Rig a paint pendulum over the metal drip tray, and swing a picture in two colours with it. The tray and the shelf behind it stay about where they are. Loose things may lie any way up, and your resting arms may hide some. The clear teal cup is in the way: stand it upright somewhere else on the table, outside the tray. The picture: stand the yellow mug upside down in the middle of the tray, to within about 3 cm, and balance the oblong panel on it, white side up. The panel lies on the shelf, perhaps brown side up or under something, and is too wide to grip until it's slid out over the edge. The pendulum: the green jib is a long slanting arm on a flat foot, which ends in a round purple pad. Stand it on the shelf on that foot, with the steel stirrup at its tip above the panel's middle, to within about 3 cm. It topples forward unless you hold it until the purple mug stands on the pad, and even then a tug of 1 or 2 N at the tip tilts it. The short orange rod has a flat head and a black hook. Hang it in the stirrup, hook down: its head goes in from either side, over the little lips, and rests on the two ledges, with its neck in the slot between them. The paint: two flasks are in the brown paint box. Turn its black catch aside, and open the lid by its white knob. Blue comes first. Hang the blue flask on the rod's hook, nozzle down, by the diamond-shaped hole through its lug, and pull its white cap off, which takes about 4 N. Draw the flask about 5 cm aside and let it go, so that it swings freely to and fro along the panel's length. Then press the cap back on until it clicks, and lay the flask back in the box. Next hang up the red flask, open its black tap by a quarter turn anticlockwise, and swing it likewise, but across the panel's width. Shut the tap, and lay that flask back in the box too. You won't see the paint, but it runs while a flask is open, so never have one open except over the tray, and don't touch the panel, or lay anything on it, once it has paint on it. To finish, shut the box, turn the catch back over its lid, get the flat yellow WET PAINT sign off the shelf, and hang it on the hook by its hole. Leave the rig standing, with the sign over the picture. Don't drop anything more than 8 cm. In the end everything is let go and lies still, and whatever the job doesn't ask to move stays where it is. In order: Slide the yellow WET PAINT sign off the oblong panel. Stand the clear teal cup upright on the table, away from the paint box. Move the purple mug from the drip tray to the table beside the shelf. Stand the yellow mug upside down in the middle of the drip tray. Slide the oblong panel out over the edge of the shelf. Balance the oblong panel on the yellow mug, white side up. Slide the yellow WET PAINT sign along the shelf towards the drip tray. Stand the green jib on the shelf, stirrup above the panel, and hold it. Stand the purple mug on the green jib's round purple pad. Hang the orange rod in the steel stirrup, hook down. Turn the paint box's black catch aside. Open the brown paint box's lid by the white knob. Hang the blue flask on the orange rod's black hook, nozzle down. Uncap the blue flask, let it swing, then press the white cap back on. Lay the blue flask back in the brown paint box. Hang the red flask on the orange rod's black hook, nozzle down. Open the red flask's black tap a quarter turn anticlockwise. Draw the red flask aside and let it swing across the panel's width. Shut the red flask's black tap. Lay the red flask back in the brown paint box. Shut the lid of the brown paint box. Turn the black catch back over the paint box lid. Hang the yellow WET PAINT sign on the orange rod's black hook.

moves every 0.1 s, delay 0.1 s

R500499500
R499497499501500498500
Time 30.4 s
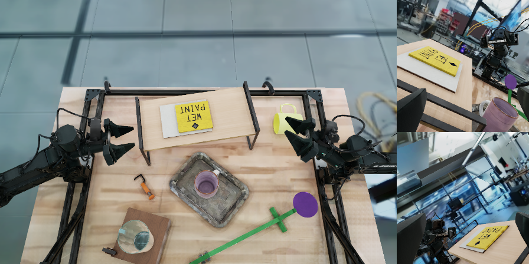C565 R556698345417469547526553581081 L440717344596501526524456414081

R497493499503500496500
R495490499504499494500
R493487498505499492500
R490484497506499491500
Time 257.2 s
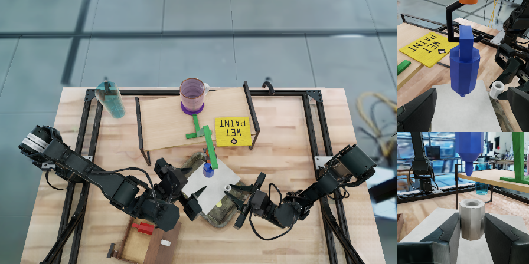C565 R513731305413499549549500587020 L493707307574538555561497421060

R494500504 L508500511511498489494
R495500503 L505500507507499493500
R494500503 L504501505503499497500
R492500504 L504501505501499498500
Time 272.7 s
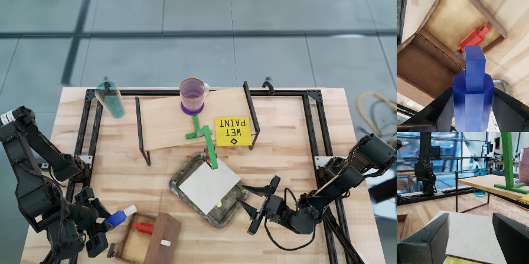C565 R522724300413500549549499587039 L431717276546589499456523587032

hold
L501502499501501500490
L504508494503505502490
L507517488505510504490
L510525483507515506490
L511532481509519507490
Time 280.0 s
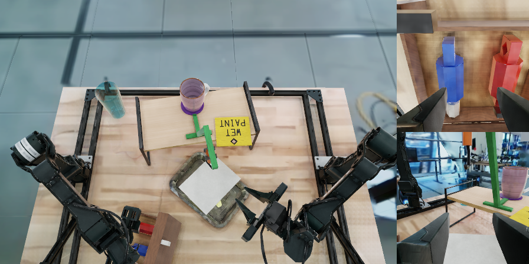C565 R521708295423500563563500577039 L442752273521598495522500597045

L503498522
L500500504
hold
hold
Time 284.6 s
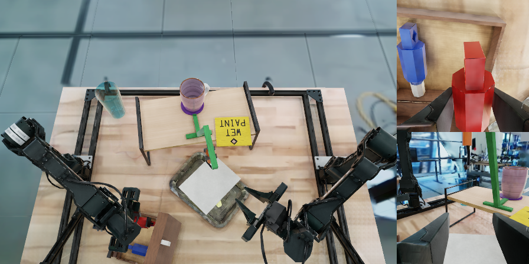C565 R521708295423500563563500577039 L441742283529596497506501600032

L468455535494476493490
L469463536494478493490
L474473530494482494490
L483485520496488497490
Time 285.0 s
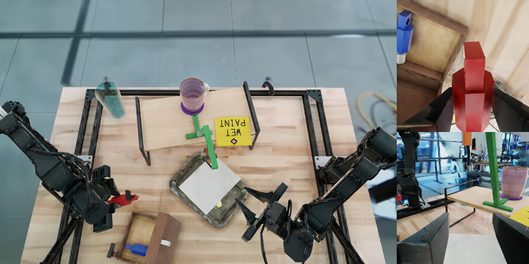C565 R521708295423500563563500577039 L429726296539592500476510596032

L492495509499495499490
L498499502
hold
hold
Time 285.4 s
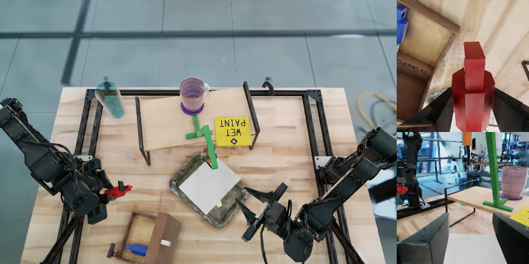C565 R521708295423500563563500577039 L427724298540591501472512595032

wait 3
L501500500
L503500499499497499490
L506498499498494498490
L510497498496492497490
L513496497495489496490
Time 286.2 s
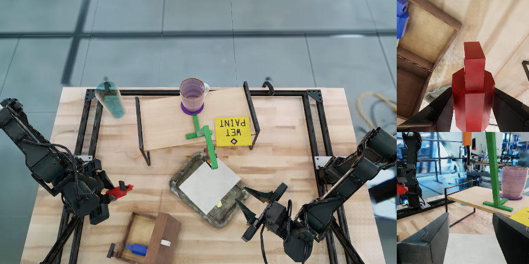C565 R521708295423500563563500577039 L429724298543591501466515593032

L516496497495487495490
L518494496494484494490
L521493496492482494490
L523493496490480493490
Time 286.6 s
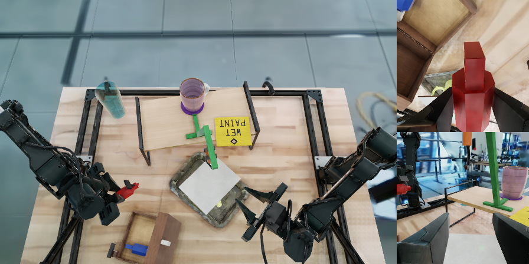C565 R521708295423500563563500577039 L436722297549587504449525582032

L525493496489479491490
L527493496489478491490
L529492497487476490490
L530491498486475489490
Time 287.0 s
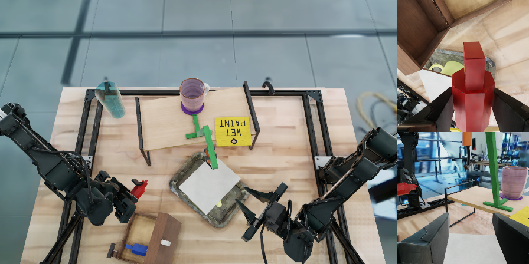C565 R521708295423500563563500577039 L447720295558581508431544558032

L531490498484474488490
L532490499483473488490
L532490500482473487490
L532491500481473486490
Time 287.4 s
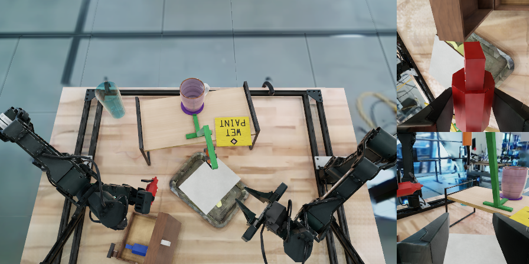C565 R521708295423500563563500577039 L460716294568572515426565519032

L532491501480473485490
L532491502480474485490
L532491504479474484490
L531491504478475483490
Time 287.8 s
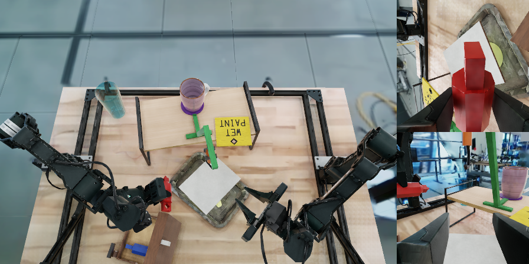C565 R521708295423500563563500577039 L473713295575561524444579474032

L530491505478475482490
L529492506478476482490
L528493508478477482490
L527493508478478482490
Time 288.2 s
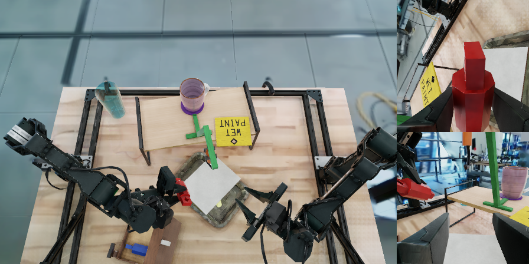C565 R521708295423500563563500577039 L485711297580550534479575437032

L525494508479479481490
L523494509480481481490
L521494510480482481490
L520495509481483482490
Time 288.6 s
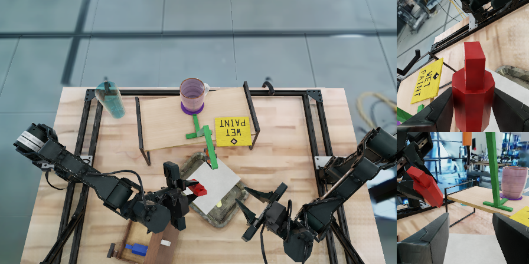C565 R521708295423500563563500577039 L493709300581540543513558420032

L518496509482484483490
L516497509483486483490
L514497509485488484490
L512497508486489485490
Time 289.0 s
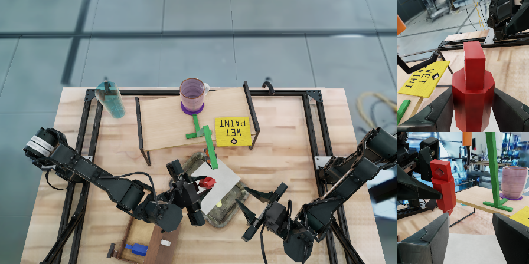C565 R521708295423500563563500577039 L501708304579531552545528415032

L510498508487490486490
L509498507489491488490
L508498506491493490490
L506498504493494492490
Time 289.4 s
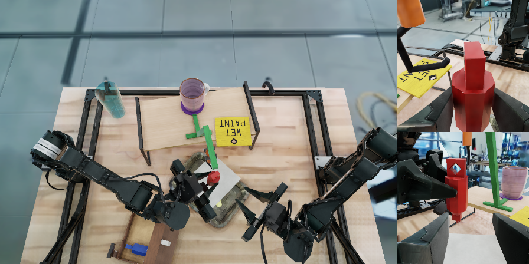C565 R521708295423500563563500577039 L504707307577527557557509419032

L504500503495496494490
L502499502497498497490
hold
hold
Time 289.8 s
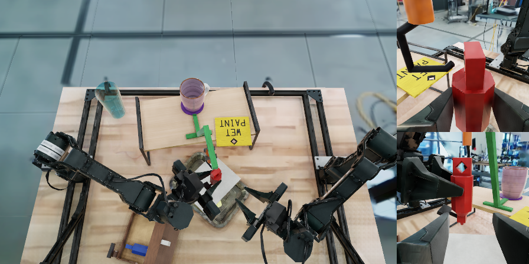C565 R521708295423500563563500577039 L505707308576525560562500421032

hold
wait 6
L500500501501500500490
L500500502
L500501503502499500490
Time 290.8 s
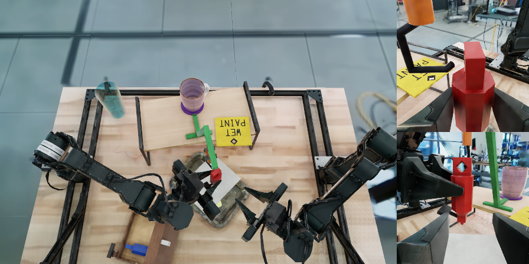C565 R521708295423500563563500577039 L506707308576525560562500421032

L500501504
L498501505
L496501506501499501490
L496501505
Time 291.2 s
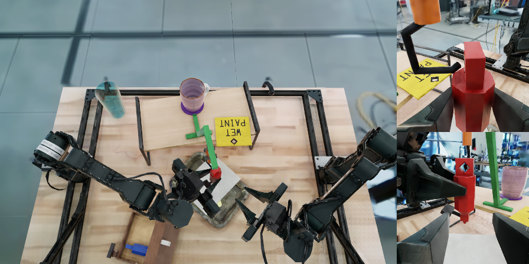C565 R521708295423500563563500577039 L505707310576524561562501422032

L496501505
L496502505
L497501504
L497501504
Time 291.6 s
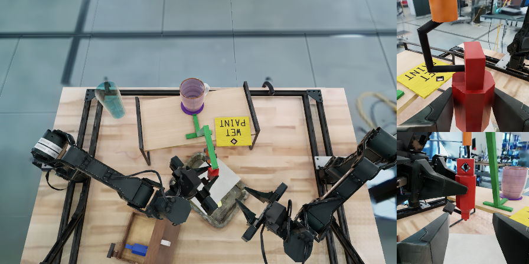C565 R521708295423500563563500577039 L504708312575524562563502422032

L497500504
L497501504
L498500502
L498501503
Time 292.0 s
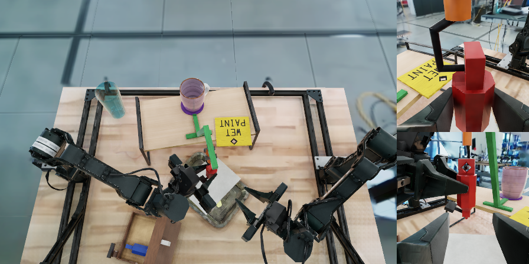C565 R521708295423500563563500577039 L502708313575524562563502422032

L497500503
L497501504
L498500503
L499500501
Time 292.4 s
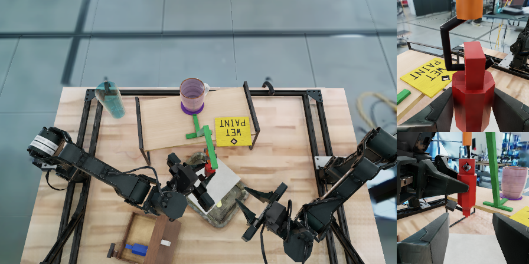C565 R521708295423500563563500577039 L501708314575524562563502422032

L499501501
L499502501
L500502501
L500503501
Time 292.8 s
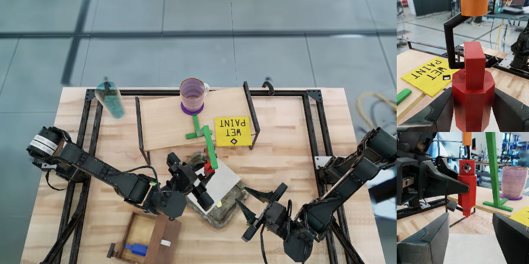C565 R521708295423500563563500577039 L501708314575524562563502422032

L500505500
L500503500
hold
hold
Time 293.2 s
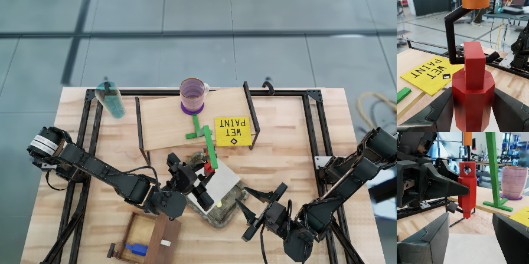C565 R521708295423500563563500577039 L501709315575524561563502422032

hold
hold
L500501500500500500519
L500500501500500500519
L500500500500500500514
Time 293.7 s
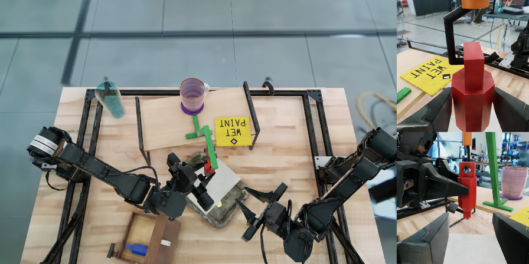C565 R521708295423500563563500577039 L501709315575524561563502422041

hold
hold
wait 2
L496499497
L493499495
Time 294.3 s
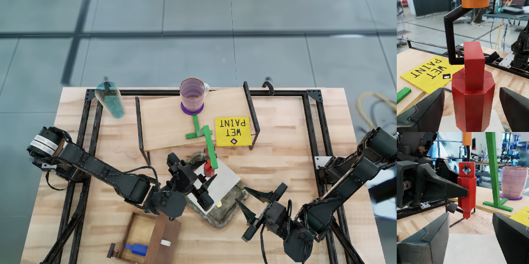C565 R521708295423500563563500577039 L501709315575524562563502422049

L490498493499500501493
L490498493499500502493
L491498494499500502500
L492499494498500501500
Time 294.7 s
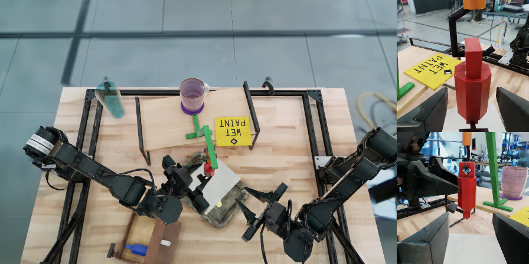C565 R521708295423500563563500577039 L497708312575526561563503422043

L492498495
L493499496
L494499497498500501479
L494500497498500502479
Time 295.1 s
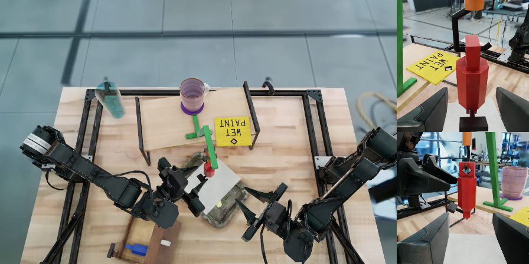C565 R521708295423500563563500577039 L494708310575527561563502422035

L495499497498500502487
L495500497498500502500
L496500497
L496499498498499501500
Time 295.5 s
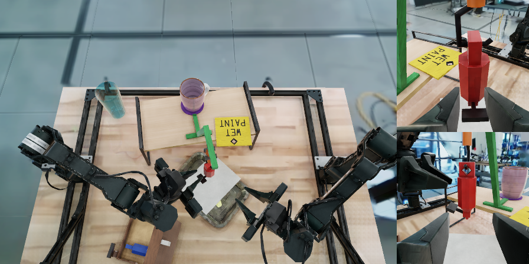C565 R521708295423500563563500577039 L493708309573531561563501423022

L495499497498500502500
L495500497498500502500
L496500497
L496500497498500501500
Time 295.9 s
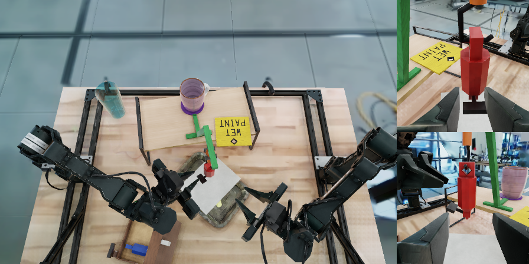C565 R521708295423500563563500577039 L491708308572534560564501423022

L495500498498500501500
L495500498498500502500
L496499497
L497499498499500501500
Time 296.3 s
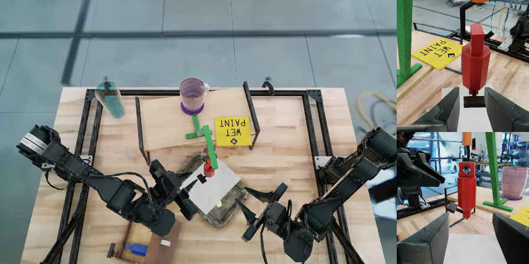C565 R521708295423500563563500577039 L489708307572536560564501423022

L498500499503502504500
L500499500508504507500
L500500500518509514500
L500500500525512520500
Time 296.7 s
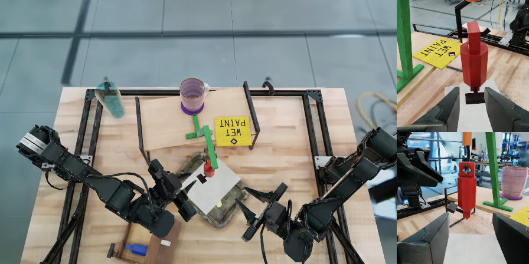C565 R521708295423500563563500577039 L488707307571537559558515420022

L500501500529514524500
L500500500531515525500
L500501500531515525500
L500501500531516525500
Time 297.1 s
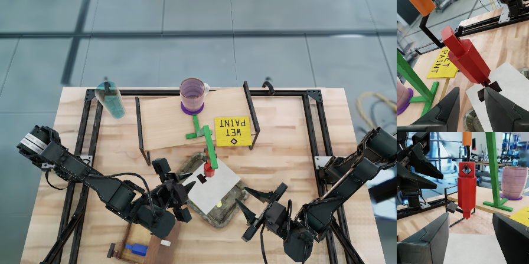C565 R521708295423500563563500577039 L488707307571537559532558425022

L500500500531516525500
L500500500531515525500
L500500500531515525500
L500501499531515525500
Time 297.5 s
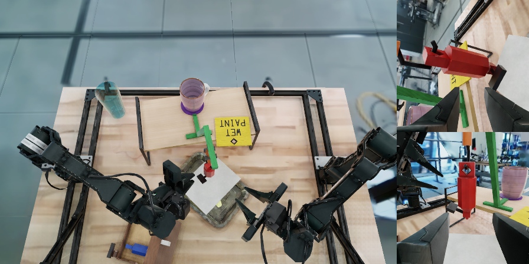C565 R521708295423500563563500577039 L488708307571537559487590459022

L500500500519509515500
L500499500506503505500
hold
hold
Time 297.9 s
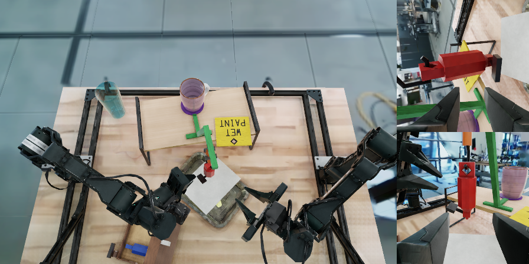C565 R521708295423500563563500577039 L488707307571537560471593476022

hold
hold
L500501502
L500503504
L500506508500501499500
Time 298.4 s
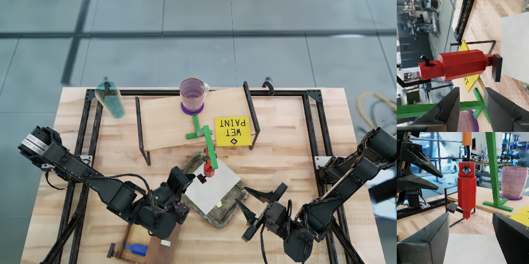C565 R521708295423500563563500577039 L488708307571537560471593476022

L500509511
L500508510
L500509508499501500500
L500510508
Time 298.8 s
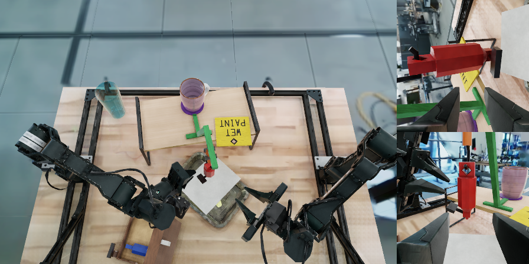C565 R521708295423500563563500577039 L488711311572537559472593475022

L501509508
L501511506500500499500
L502513504
L502511503
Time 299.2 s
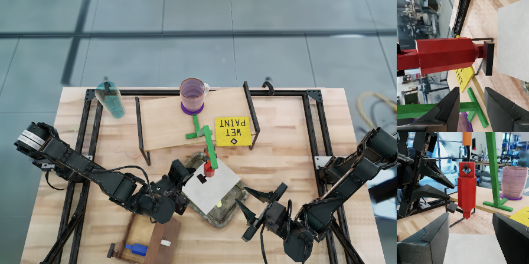C565 R521708295423500563563500577039 L489715314573537558473593475022

L503509500
L504509498
L507507496
L508504495
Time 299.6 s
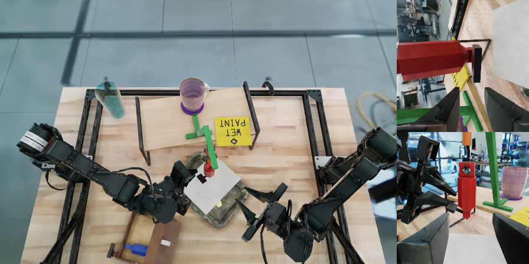C565 R521708295423500563563500577039 L490719314573537558472593475022

L509502493
L508501493
L508500493
L509501493
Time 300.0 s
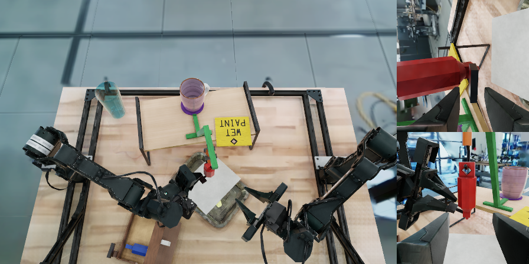C565 R521708295423500563563500577039 L494719311573537558472593475022

L505501496500500500492
L502501498500501500492
L500500500500500500488
L500500500500500500490
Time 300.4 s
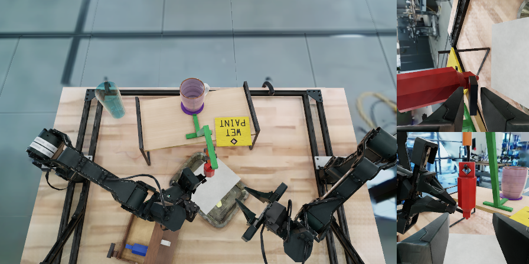C565 R521708295423500563563500577039 L495719310573537557473593475010

L500500500500500500492
L500501500500500500494
L500500500500500500495
L499500500500500500495
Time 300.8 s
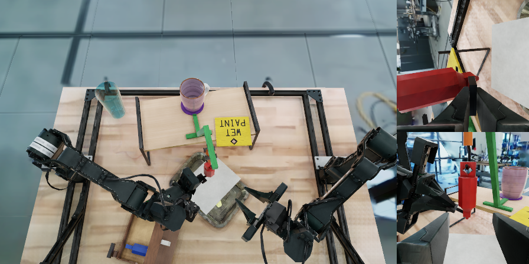C565 R521708295423500563563500577039 L495719310573537557472593475006

L500500500496498497495
L500500500492496494495
L500500500484493488495
L500500500478490484495
L500501500474488481495
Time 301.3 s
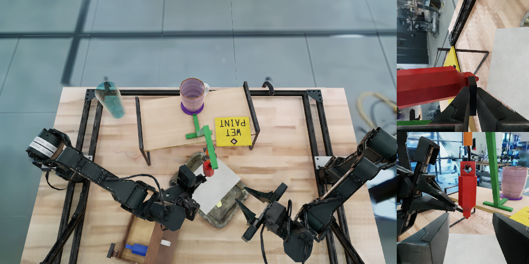C565 R521708295423500563563500577039 L495719310573537557486591460006

L500500500472487479495
L500501500471486478495
L500501500471486478495
L500501500471486478495
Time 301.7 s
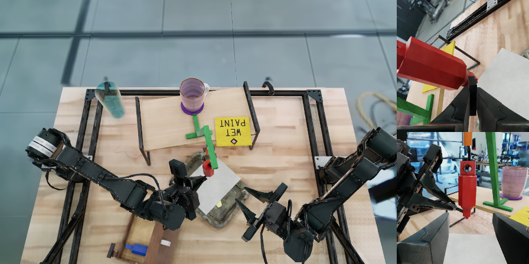C565 R521708295423500563563500577039 L495719310573537557525563427006

L500501500471486478495
L500501501471486478495
L500500501471487478495
L500500500471487478495
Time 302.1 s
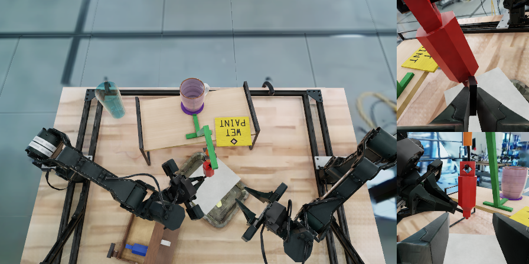C565 R521708295423500563563500577039 L495719310573537558552525418006

L499501500471487478495
L499501500482492487517
L500501500494497496517
L500501500500500501513
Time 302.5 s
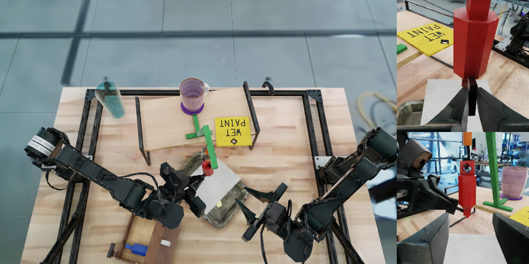C565 R521708295423500563563500577039 L495719310573537557565486425020

hold
hold
hold
hold
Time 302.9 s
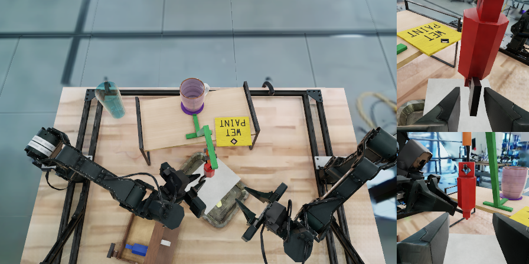C565 R521708295423500563563500577039 L495719310573537557565487425021

L497499497
L495498495
L493497494
L493496495
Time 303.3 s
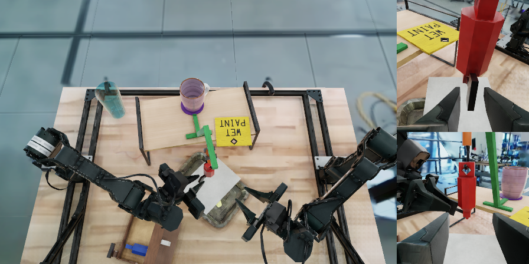C565 R521708295423500563563500577039 L494719309573538557565487425021

L493496495
L493497495
L494498495
L496498497
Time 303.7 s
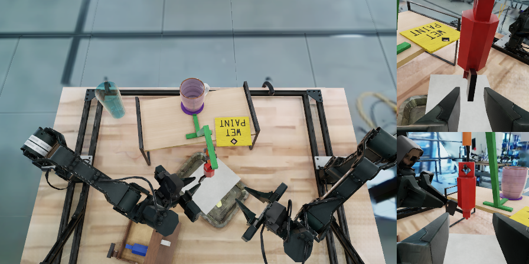C565 R521708295423500563563500577039 L491717306573537557565487425021

L497498498
L496498497
L496498498
L496498497
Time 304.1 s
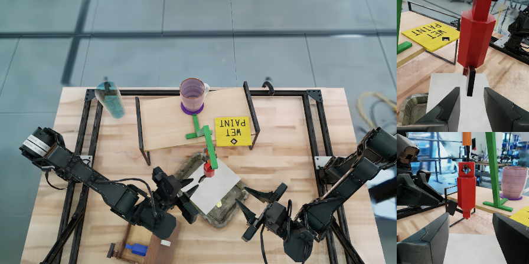C565 R521708295423500563563500577039 L489717305573537557565487425021

L496498497
L496498498
L496498497
L496498497
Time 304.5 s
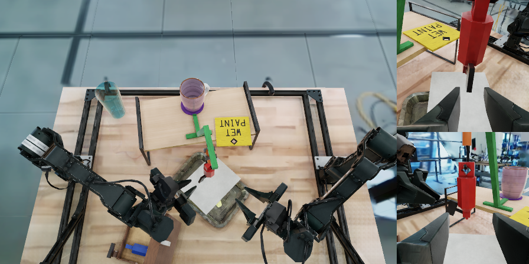C565 R521708295423500563563500577039 L488716304573537557565487425021

L496498497
L497499497
L497498497
L496497497
